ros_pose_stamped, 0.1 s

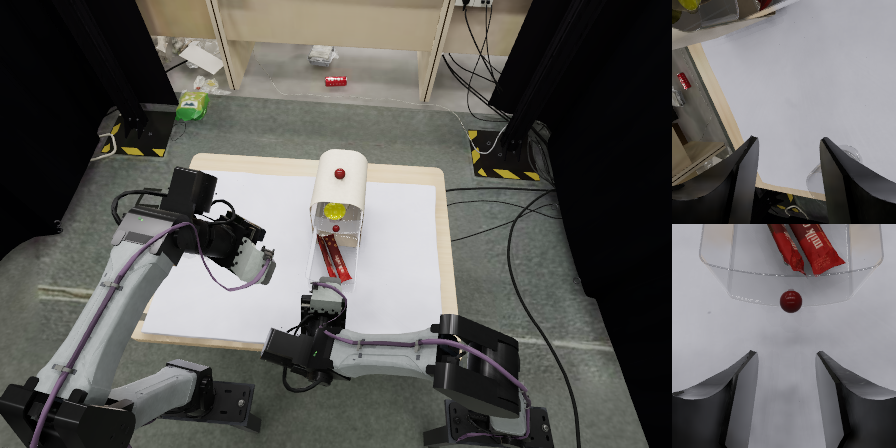R 200 63 68, 89 -2 -45, -2 -100 0, 40. L 269 221 232, 33 -51 -80, -78 33 -54, 42. Camera -88 25 880, 54 3 -84, 7 -100 1
right_pose: {position: {x: 0.2003, y: 0.0632, z: 0.0683}, orientation: {x: 0.851, y: -0.008, z: 0.524, w: 0.004}}
right_gripper: {position: 0.0399}
left_pose: {position: {x: 0.2690, y: 0.2215, z: 0.2320}, orientation: {x: -0.482, y: 0.816, z: -0.319, w: 0.016}}
left_gripper: {position: 0.0422}

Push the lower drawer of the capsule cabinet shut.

right_pose: {position: {x: 0.2046, y: 0.0578, z: 0.0622}, orientation: {x: 0.852, y: -0.010, z: 0.523, w: 0.016}}
left_pose: {position: {x: 0.2705, y: 0.2213, z: 0.2304}, orientation: {x: -0.483, y: 0.816, z: -0.317, w: 0.015}}
left_gripper: {position: 0.0428}
